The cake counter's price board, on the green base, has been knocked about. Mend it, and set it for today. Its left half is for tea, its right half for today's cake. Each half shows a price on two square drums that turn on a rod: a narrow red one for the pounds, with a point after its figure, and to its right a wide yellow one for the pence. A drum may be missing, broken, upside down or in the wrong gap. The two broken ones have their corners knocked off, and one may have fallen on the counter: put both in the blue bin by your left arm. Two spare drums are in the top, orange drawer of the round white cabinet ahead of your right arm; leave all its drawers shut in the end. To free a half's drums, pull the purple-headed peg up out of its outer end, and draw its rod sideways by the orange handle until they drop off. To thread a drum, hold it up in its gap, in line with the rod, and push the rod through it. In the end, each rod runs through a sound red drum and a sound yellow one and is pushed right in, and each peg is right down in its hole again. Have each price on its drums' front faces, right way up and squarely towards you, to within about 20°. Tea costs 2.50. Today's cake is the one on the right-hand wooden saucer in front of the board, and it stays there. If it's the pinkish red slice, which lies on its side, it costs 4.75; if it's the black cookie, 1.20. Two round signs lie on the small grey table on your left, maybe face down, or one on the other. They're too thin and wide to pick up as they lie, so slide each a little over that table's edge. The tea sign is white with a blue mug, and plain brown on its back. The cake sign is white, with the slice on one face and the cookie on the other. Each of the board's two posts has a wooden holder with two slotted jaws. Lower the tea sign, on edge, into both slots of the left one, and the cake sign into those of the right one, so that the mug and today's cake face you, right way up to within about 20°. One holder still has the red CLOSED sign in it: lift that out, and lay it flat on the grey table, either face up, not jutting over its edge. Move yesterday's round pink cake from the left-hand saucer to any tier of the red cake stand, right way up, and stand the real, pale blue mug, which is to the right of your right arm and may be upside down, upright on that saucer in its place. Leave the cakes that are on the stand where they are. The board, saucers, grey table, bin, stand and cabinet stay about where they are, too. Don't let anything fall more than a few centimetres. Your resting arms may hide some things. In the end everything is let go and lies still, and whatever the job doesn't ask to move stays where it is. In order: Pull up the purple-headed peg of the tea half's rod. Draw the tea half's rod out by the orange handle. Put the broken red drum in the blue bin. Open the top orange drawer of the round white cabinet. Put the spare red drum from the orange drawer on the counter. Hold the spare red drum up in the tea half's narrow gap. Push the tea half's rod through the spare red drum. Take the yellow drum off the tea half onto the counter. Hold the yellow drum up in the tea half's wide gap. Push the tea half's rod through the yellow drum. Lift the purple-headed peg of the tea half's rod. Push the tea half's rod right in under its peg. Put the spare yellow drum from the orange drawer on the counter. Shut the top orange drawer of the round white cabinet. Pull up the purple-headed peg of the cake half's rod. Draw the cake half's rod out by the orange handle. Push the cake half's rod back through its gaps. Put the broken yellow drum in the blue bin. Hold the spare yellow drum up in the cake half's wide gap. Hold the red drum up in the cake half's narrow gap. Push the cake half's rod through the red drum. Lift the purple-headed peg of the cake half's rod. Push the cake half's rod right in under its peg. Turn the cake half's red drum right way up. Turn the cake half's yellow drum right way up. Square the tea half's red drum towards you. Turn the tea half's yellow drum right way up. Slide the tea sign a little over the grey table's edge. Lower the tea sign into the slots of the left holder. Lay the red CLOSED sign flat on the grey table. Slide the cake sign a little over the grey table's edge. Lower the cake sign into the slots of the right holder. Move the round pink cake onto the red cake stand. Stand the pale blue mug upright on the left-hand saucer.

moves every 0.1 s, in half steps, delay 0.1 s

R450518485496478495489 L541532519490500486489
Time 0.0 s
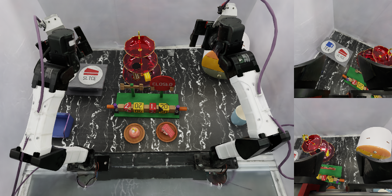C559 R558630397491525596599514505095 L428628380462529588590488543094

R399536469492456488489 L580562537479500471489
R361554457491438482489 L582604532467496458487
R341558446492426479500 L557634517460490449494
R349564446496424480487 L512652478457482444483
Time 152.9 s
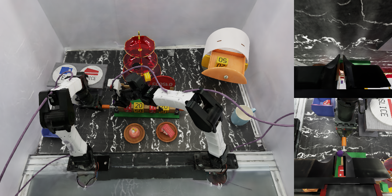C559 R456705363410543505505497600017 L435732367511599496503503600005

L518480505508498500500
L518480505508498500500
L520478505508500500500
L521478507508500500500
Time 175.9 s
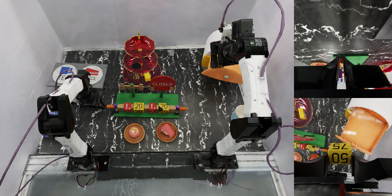C559 R574659382485577561596496528054 L438726367509600502503497600005

R359498410511376482490
R359500401510374483490
R361506395505376482490
R366514389503376480490
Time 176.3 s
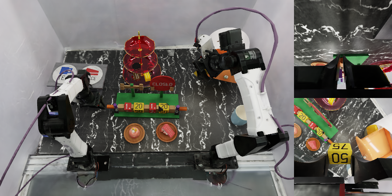C559 R553657367458576550563485576054 L438726367509600502503497600005

R368518384503378480490
R372518383501380481490
R382528386503380480490
R390538394503382480490
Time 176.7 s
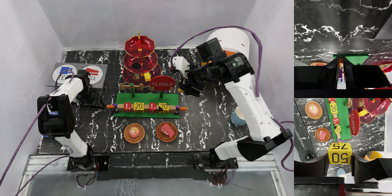C559 R536659352445579525514479597054 L438726367509600502503497600005

R401568410503384480490
R407596423501386481490
R418630432498394480490
R421646437499400484490
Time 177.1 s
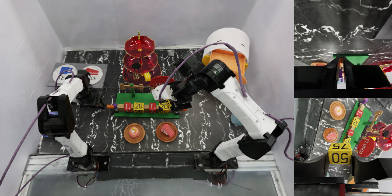C559 R522670336449586493453479586054 L438726367509600502503497600005

R419652442499416490490
R415652443501430496490
R412650447500448500490
R411650451499460502490
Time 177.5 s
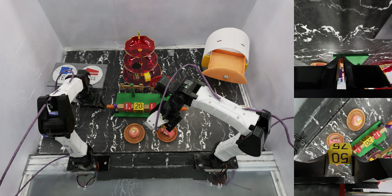C559 R514694326463590476423485562054 L438726367509600502503497600005

R417642459498472499490
R426636467495478497490
R441620477493484492490
R460608483492490486490
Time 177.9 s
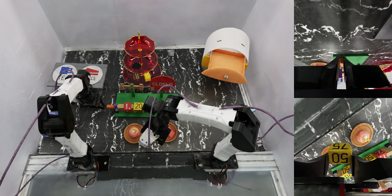C559 R505714320468590470415487552054 L438726367509600502503497600005

R473592487489494482490
R488582487488496479490
R498570486488498479490
R500560485488498479490
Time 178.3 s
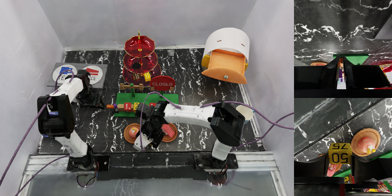C559 R502726320475591467414495551054 L438726367509600502503497600005

R500540485491498484490
R498526486492498488490
R496514487494498493490
R496512487494498493490
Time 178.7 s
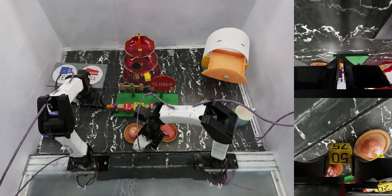C559 R503729320478591466414498551054 L438726367509600502503497600005

R496512487494498493490
R498512486493498492490
R498510486494498493490
R499506490496498495490
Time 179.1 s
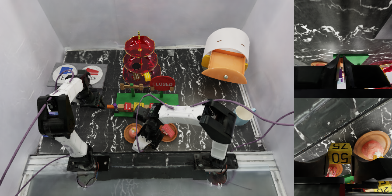C559 R502731319479591465413500550054 L438726367509600502503497600005

R502500493
R501498496
R501498498
hold
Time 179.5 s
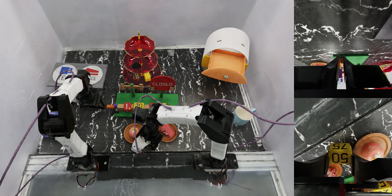C559 R502731319480591465413501550054 L438726367509600502503497600005

hold
hold
hold
R499500498498500501524
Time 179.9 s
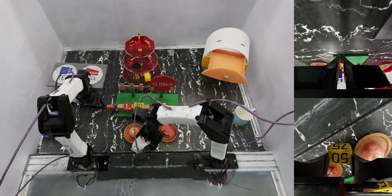C559 R502731319481591464413501550054 L438726367509600502503497600005

R499500498498500501524
R499500498498500501519
hold
hold
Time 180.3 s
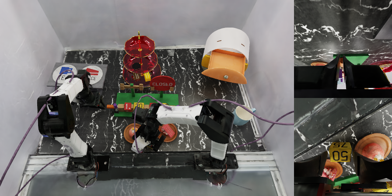C559 R502731318480591464413501550077 L438726367509600502503497600005

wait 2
R501468502505500509500
R501436502510500520500
R506410507513510530500
R514390513517520539500
R538402522514540535495
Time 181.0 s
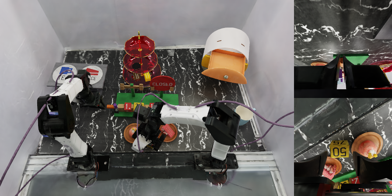C559 R502720318470590468415490551077 L438726367509600502503497600005

R556426534511558530495
R569450551507580525491
R574462562505594524494
R579468571505606524495
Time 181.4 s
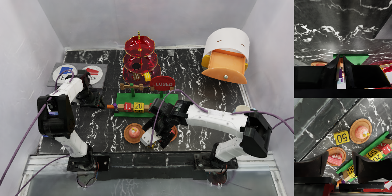C559 R512710322451585483436478574068 L438726367509600502503497600005

R581468577505614524500
R584468580503618524495
R584468582503618524495
R587470583503620524491
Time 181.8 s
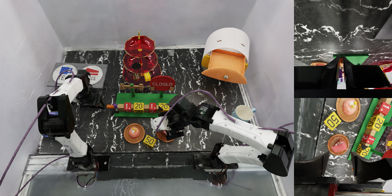C559 R525704331440579512485474595063 L438726367509600502503497600005

R590472582502620522494
R594474581502620522494
R599472582502622522500
R602474579502622522495
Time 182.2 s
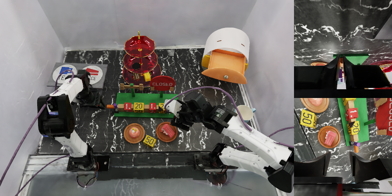C559 R537699341448574543540476589055 L438726367509600502503497600005

R605474576502622522500
R607470573504622522492
R609462575507622523494
R610450578511620522493
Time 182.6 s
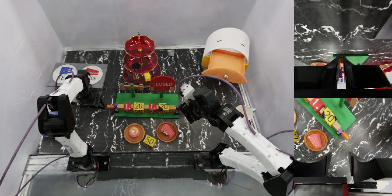C559 R550698348469573560578484560049 L438726367509600502503497600005

R613446580511618522500
R619448580509608518500
R625448578511598516500
R632446581512580511500
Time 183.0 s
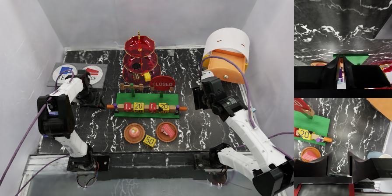C559 R568691360501573568600494505045 L438726367509600502503497600005

R632446582510566507500
R625450580511548503500
R613454580511534503500
R578472569510520499500
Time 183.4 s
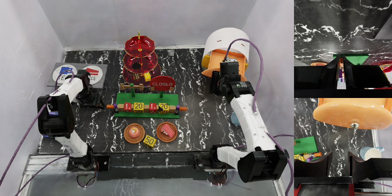C559 R587686371519574564596499473045 L438726367509600502503497600005

R554482565513510496500
R528484548515502494500
R519480536515500494500
R520472527516502491500
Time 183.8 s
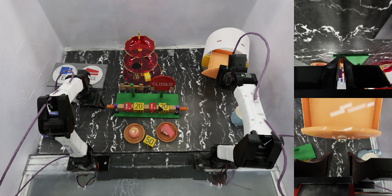C559 R592688376519576563596501471045 L438726367509600502503497600005

R520472525516502491500
R521472523516504489500
R521472523516504489500
R521474521514504492500
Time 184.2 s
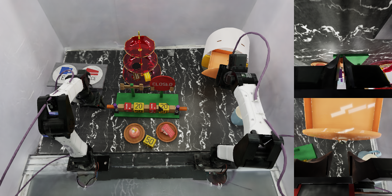C559 R592687377519574564596501471045 L438726367509600502503497600005

R517478516512504492500
R513484509507504494500
R505492503503502497500
R502496499
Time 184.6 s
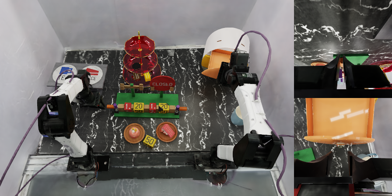C559 R594684379522571567595499470045 L438726367509600502503497600005

hold
R497502497
R497502497
R497502497
R499502496
R497502497
hold
hold
R499502496
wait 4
R499502496
hold
hold
R500504508
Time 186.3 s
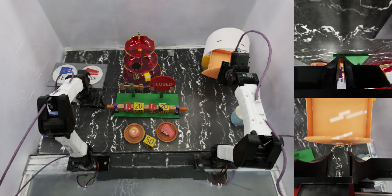C559 R594684379522570567595499470045 L438726367509600502503497600005

R504502520
R508502527
R511502536
R512504542
R513502546
